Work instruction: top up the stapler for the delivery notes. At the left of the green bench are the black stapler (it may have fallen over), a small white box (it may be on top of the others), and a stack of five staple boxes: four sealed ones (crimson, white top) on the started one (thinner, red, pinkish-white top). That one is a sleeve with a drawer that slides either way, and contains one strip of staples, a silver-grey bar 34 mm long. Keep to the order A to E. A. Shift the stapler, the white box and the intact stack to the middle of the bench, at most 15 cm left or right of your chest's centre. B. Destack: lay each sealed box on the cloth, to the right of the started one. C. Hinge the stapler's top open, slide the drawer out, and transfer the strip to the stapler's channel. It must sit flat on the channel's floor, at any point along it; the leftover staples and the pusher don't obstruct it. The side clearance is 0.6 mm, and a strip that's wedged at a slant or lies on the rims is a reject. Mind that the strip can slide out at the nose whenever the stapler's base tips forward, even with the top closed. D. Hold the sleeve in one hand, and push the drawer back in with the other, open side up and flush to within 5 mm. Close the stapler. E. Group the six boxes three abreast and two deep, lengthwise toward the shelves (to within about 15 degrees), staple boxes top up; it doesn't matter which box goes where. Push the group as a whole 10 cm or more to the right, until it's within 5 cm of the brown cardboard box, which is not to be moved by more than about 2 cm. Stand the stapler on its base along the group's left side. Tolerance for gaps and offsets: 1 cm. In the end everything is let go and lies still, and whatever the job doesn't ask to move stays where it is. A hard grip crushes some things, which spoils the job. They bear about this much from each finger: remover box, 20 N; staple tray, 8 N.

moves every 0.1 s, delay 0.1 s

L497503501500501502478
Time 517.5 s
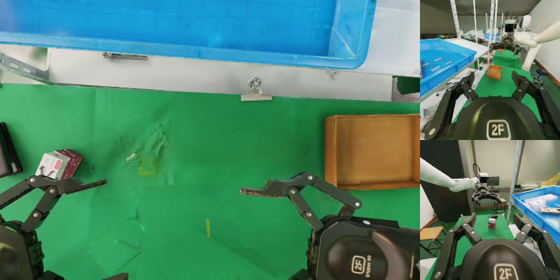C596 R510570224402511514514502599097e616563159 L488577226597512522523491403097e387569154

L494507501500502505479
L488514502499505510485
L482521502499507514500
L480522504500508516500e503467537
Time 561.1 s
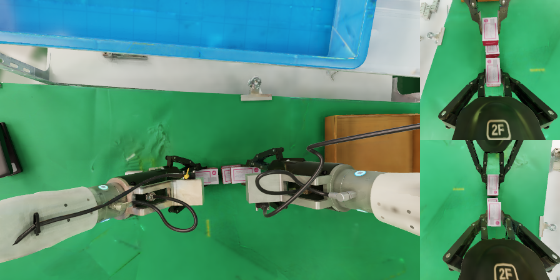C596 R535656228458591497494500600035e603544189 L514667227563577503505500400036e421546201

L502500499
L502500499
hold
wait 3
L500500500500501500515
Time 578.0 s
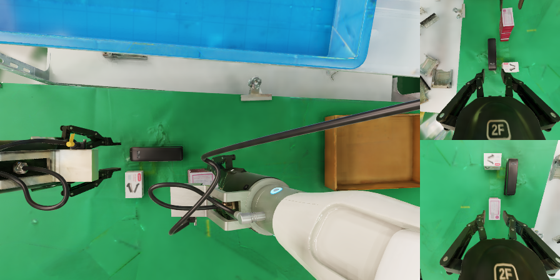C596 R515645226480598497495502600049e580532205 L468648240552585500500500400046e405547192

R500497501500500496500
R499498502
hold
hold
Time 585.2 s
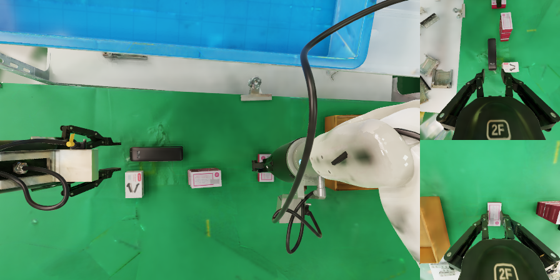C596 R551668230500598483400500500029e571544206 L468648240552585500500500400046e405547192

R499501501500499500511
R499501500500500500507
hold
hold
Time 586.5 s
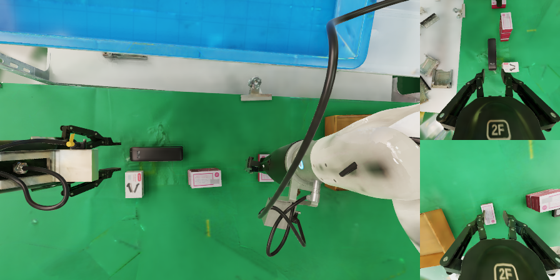C596 R546662229497598483403501524049e574541206 L468648240552585500500500400046e405547192

R483492500501518501500
R483492501501517501500
R483492501500518500500
R482491500500518500500
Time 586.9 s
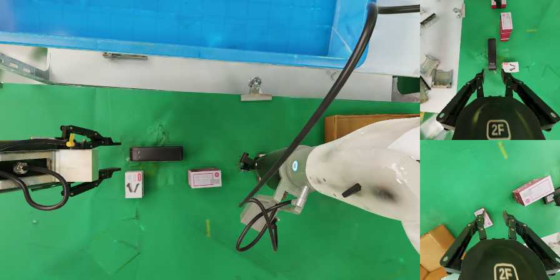C596 R539659229492599485415501553049e577538205 L468648240552585500500500400046e405547192

R481491500501518501500
R483492500501518501500
R485492500500518500500
R485492500500517500500
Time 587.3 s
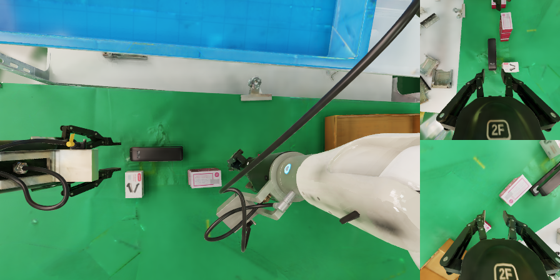C596 R532656228488598488431501573049e578536205 L468648240552585500500500400046e405547192

R485493500501517500500
R485493500501518500500
R485492500501518500500
R485492501501517500500
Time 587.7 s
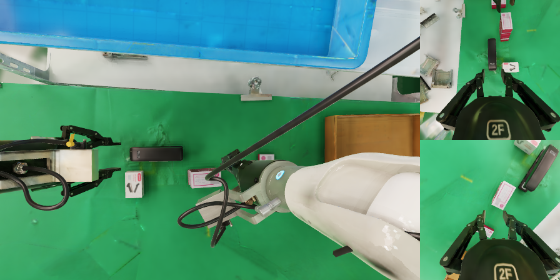C596 R525653227485599492458501591049e579534205 L468648240552585500500500400046e405547192

R485493500500516500500
R487494500500515500500
R490495500501510501500
R492496500501507500500
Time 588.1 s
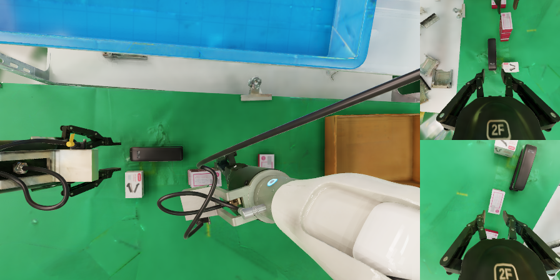C596 R520651226483598495477501597049e578532205 L468648240552585500500500400046e405547192

R493496501500508500500
R492496501501508500500
R493496500501508500500
R495497500500503500500
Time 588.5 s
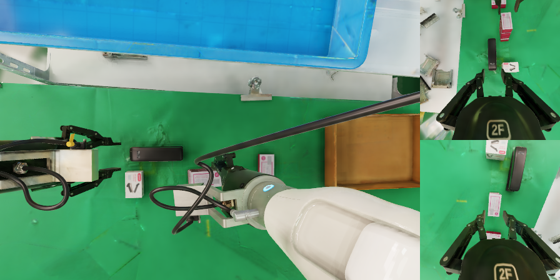C596 R517650226483599498491500600049e578531206 L468648240552585500500500400046e405547192

R495497500500503500500
R495497500499506500500
R496497500e498503501
R498498500
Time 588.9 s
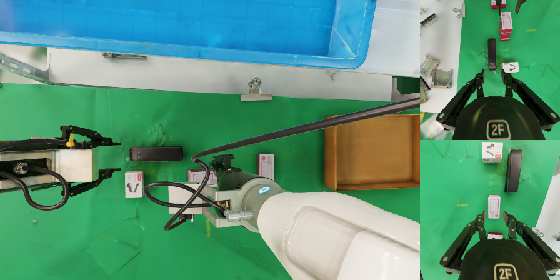C596 R516649226483599498495501600049e577530206 L468648240552585500500500400046e405547192

hold
hold
hold
R497503499
R495507499501499500500
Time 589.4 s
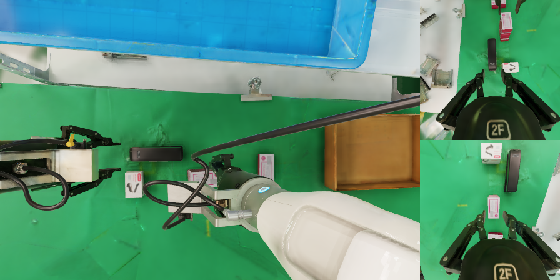C596 R515650226483599498496501600049e576532206 L468648240552585500500500400046e405547192

R493514499
R494519499
R497515499
R499510500
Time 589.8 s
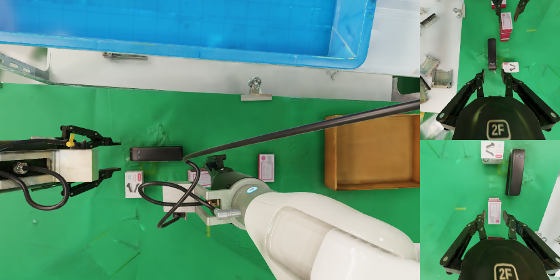C596 R513656226483599499495500600049e575535206 L468648240552585500500500400046e405547192

R500505500500500500494
R501502500500500500494
R500500501500500500487
R500500500500500500487
